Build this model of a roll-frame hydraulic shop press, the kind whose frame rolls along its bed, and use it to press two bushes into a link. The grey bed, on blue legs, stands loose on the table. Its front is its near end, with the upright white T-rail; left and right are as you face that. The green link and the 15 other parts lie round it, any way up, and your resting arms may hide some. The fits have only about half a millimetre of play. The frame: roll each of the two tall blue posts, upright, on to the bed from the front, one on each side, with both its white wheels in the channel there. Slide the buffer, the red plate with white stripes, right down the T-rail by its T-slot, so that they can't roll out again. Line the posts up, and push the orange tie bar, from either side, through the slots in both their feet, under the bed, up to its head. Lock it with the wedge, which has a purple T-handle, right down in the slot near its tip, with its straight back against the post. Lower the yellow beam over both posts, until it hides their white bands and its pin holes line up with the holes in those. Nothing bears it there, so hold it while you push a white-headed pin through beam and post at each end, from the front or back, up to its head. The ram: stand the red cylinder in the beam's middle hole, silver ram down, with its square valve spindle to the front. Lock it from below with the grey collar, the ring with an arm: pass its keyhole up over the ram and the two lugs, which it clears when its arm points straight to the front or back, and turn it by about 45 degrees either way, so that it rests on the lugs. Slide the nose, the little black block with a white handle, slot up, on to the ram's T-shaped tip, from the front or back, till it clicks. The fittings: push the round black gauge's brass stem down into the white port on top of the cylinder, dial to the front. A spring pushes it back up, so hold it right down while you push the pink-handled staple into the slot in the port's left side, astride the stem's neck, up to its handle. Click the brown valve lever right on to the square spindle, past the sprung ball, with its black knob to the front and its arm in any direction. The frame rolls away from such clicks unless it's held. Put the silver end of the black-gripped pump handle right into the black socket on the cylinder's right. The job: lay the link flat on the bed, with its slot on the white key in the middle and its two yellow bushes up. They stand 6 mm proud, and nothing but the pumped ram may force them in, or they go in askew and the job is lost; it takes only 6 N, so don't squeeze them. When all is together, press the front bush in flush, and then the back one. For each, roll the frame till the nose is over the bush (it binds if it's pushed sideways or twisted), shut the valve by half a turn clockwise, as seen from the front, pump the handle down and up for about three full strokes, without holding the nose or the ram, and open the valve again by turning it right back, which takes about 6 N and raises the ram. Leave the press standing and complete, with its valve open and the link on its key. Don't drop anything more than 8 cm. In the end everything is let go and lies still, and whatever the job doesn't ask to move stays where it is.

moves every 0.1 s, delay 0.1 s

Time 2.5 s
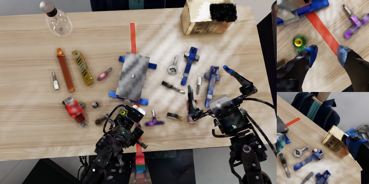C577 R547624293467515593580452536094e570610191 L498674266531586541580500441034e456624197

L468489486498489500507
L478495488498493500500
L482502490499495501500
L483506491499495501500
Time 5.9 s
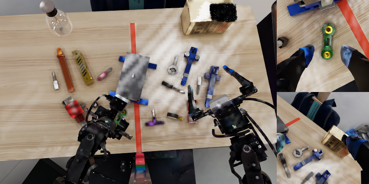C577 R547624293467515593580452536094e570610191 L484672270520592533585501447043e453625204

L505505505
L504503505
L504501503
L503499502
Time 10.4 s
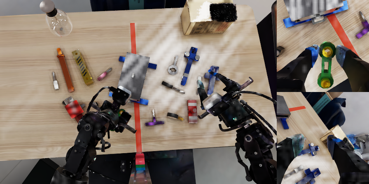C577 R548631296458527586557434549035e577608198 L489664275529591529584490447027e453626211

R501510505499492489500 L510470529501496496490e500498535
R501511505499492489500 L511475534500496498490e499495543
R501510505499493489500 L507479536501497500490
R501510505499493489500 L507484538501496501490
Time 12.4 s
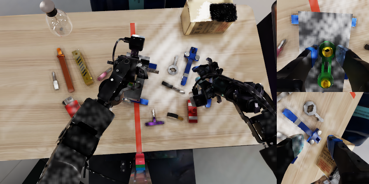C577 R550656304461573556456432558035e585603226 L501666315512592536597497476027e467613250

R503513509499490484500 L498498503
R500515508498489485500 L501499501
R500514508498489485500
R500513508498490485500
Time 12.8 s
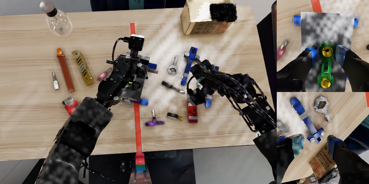C577 R552662307471582550433446550035e583602233 L500666315510592537597499476027e466612251

R500514508498490484500 Le495496505
R500514508498489484500e493493523 Le494495505
R500513507498490486500e494491523 L496499503
R502510508499491487500 L497500502
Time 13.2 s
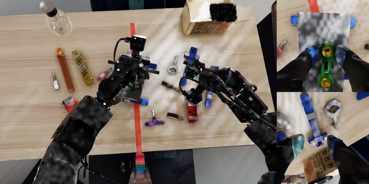C577 R552668309483588543416464541035e580602240 L501665315511592537597498475027e466611252

R501507509500493489500
R499504505500496494500
R499504503500497496500
R502505503500496494500e497493511
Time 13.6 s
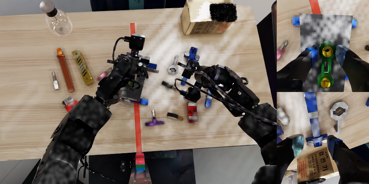C577 R552671311490590543409474533035e577601245 L501665316511592537597498476027e465611252

R501507503499495493500e495493513
R501505505500494491500 Le495496504
R500503505500496494500 Le495496504
R499502503500498497500 L497499502
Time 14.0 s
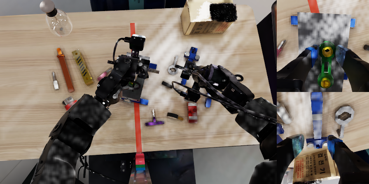C577 R553673312496591542405483528035e575599248 L501665315512592537597497476027e464611253

R501500502
L501500498
L502500498
hold
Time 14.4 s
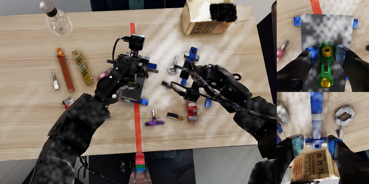C577 R553674312497591542405485527035e575599249 L501665316511592537597499476027e464610253

hold
hold
hold
L498500501501499500490
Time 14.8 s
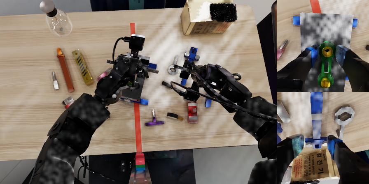C577 R553674312497591542405485526035e575599249 L501665315511592537597498476027e464610253

L496499502
L497503501
L500506499
L501506498
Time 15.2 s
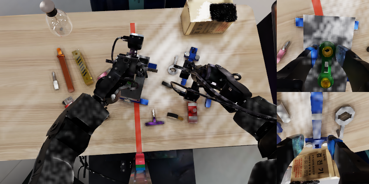C577 R553674312497591542405485526035e575599249 L500665317510592539597499477027e463610253

L503505498
L503506498
L503507497
L503507497
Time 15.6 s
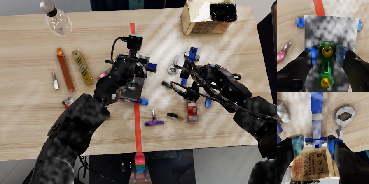C577 R553674312497591542405485526035e575599249 L499667317509591539597500478027e464610253

L504505497e499498502
L500500500500500500490
L500500500500500500490
hold
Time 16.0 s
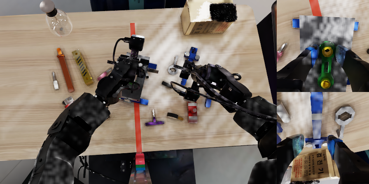C577 R553674312497591542405485526035e575599249 L500667317511591540597499477027e464609254

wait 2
L499499499
L497495500
L497491500
L498488499
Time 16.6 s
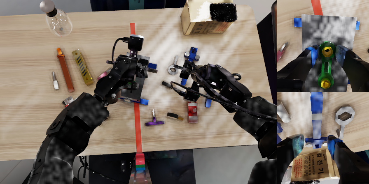C577 R553674312497591542405485526035e575599249 L500666316511591539597498477027e463609254

L500493499
L501500500
L500506499
L502507499
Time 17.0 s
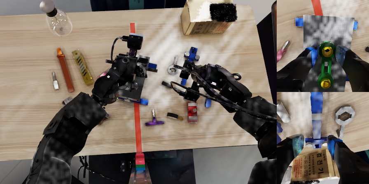C577 R553674312497591542405485526035e575599249 L500664317511591540598498478027e462609254

L503504498
L504502498
L503500499
L503500499
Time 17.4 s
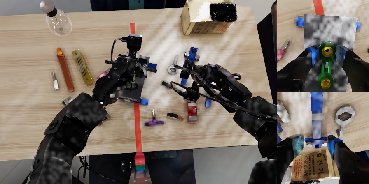C577 R553674312497591542405485526035e575599249 L500666317510591540598498479027e462610254

L503500499
L502500499
L502500499
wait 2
L500500498500502501490
L498500498500503502490
L499503499
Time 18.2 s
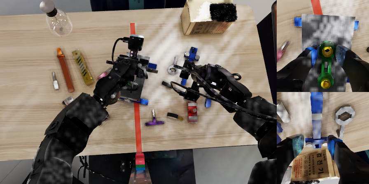C577 R553674312497591542405485526035e575599249 L501666316511591539597499476027e463610254

L498505500500499500490
L498505500
L500505500
L501505501
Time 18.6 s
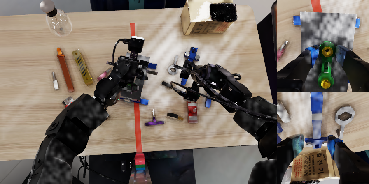C577 R553674312497591542405485526035e575599249 L500667316510591539597499476027e463610253

L500505500
L500503499
L500500500
hold
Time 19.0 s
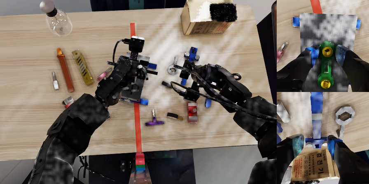C577 R553674312497591542405485526035e575599249 L500668316510591540597500476027e464610253

hold
hold
L500500500500500500514
L500500500500500500508
L500500500500500500505
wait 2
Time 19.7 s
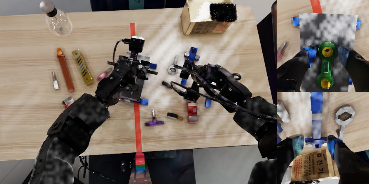C577 R553674312497591542405485526035e574599249 L500668316510591539597500476034e463610253

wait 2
R498501500498501497500 L499492497
R497502501497502495500 L498486494
R494501502498502495500 L496485495
R497500501499501497500 L495493497
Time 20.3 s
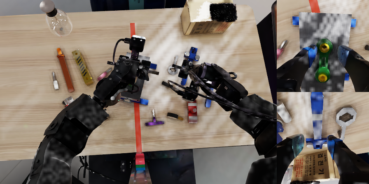C577 R552674313503592540405490529035e573600251 L501664315511591539597498476034e462610253

R498500501499501498500 L495495498
R500501501499501497500 L495494497
R497501501499501497500 L496492497
R497501500498501497500 L496493498
